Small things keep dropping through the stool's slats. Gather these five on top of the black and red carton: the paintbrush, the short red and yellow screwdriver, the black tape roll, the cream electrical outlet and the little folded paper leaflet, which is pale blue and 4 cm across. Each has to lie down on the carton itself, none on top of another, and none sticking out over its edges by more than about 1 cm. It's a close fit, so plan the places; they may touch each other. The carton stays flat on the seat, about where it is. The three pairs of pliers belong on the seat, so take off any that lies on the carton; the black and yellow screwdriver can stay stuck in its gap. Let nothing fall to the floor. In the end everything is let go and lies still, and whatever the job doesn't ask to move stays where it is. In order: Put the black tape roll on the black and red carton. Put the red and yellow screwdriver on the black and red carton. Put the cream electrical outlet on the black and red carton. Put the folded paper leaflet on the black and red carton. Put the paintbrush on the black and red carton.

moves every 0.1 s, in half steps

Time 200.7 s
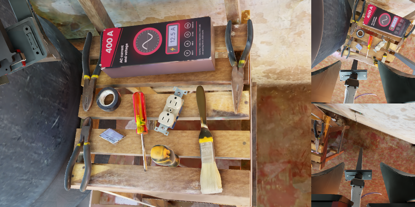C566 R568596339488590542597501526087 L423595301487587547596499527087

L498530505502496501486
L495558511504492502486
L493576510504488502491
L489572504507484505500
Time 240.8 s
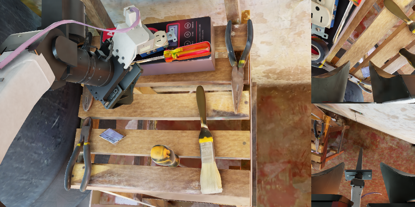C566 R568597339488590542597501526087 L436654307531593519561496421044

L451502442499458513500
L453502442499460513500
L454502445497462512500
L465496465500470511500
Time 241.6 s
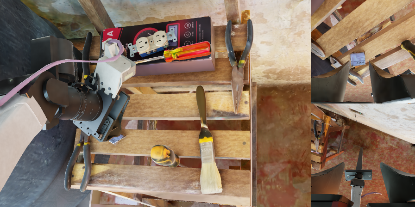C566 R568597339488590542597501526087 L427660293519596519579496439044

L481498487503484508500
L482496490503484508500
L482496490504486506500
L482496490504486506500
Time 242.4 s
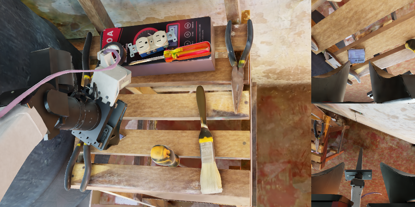C566 R568597339488590542597501526087 L424663289516597519584497446044

L492486503507494505500
L492486503507494505500
L492486503507494505500
L492490503505496504500
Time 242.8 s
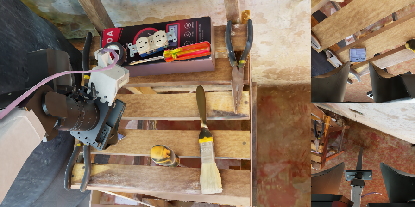C566 R568597339488590542597501526087 L424661289514597521585499447044

L495494502
hold
hold
hold
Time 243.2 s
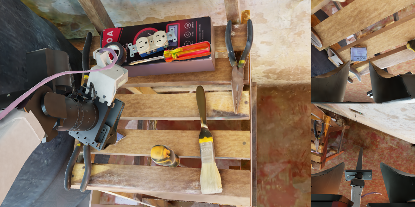C566 R568597339488590542597501526087 L423661289513597521585500448044

hold
L497514501500502500515
L495528502500504500515
L494536499498504499509
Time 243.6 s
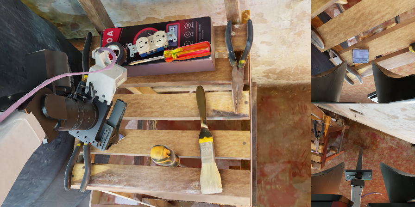C566 R568597339488590542597501526087 L423662290513596524586502448058

L498532495494506499500
L501532492492506499500
L503532493494508499500
L504534491494508499500
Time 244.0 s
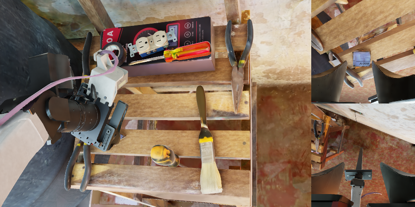C566 R568597339488590542597501526087 L422665291512596525586502448058

L502534490492508499500
L502534490492506499500
L503532493492506499500
L504528491495506498500
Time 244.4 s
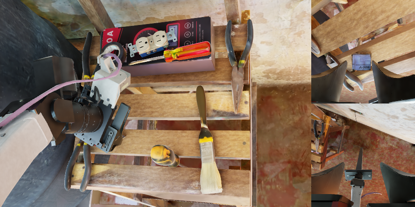C566 R568597339488590542597501526087 L422668291512596524585502448058

L504522491495506498500
L505518489492506499500
L503514493495506498500
L503514493495506498500
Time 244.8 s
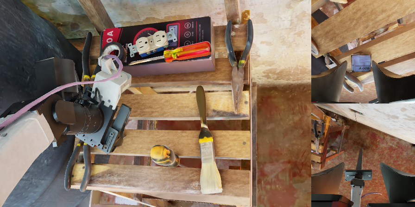C566 R568597339488590542597501526087 L422669290512596524585502448058

L503514493495506498500
L505512493495506498500
L504508495
L503504499
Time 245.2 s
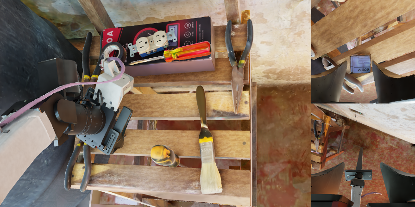C566 R568597339488590542597501526087 L422671290513597522584500446058

hold
hold
hold
hold
L500500500500498500495
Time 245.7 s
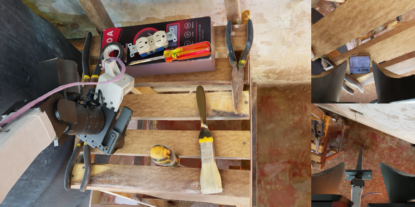C566 R568597339488590542597501526087 L422671290514597521584500445058

L500500500500498500495
L500500500500500500494
L500500500500500500494
L500500500500498500494
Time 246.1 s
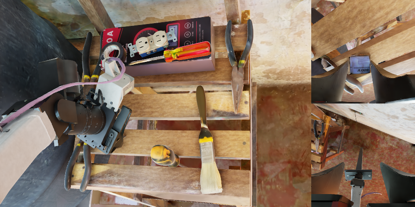C566 R568597339488590542597501526087 L422671290514597521584500445050

L500500500500500500494
L500500500500500500494
L500500500500500500494
L500500500500500500494
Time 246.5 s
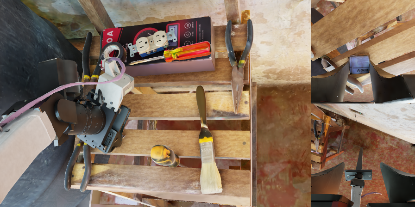C566 R568597339488590542597501526087 L422671290514597521584500445045

L500500500500500500495
L500500500500500500495
L500478500500498500507
L500456500
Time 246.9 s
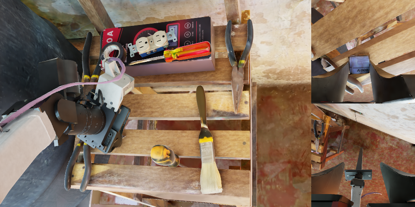C566 R568597339488590542597501526087 L422671288514597519584498445045

L518418523502488501500
L535384559512478503500
L550390590518472504500
L556414586515470505500
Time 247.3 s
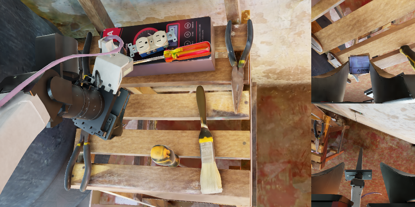C566 R568597339488590542597501526087 L428658294514597520587498451045

L556440571509468504500
L539462550503472503500
L541468551503472503500
L547464558503472503500
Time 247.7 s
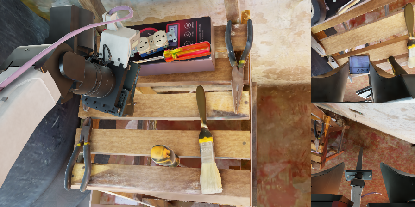C566 R568597339488590542597501526087 L436653302511597521592498461045

L559462570505472504500
L546466555505476504500
L544468554505476504500
L549466558505474504500
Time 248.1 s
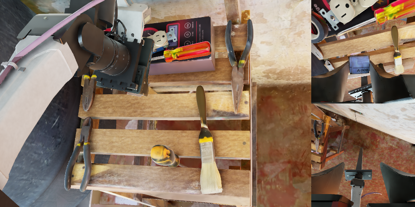C566 R568597339488590542597501526087 L444650310508597521596498470045

L559462570507474505500
L548468554507478503500
L547468553507476503500
L549464557505474504500
